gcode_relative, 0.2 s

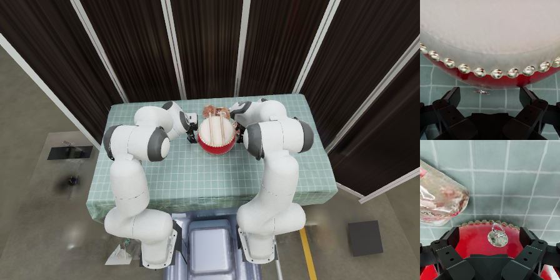R 540 -204 61, 0 37 -93, -100 -1 0, 85. L 554 52 59, 1 -37 -93, -100 -1 0, 85. Camera -151 -34 1202, 51 0 -86, -4 -100 -2

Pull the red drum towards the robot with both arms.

T1 G91 G1 X0.0 Y3.8 Z0.6
T2 G91 G1 X-0.1 Y-4.1 Z0.0
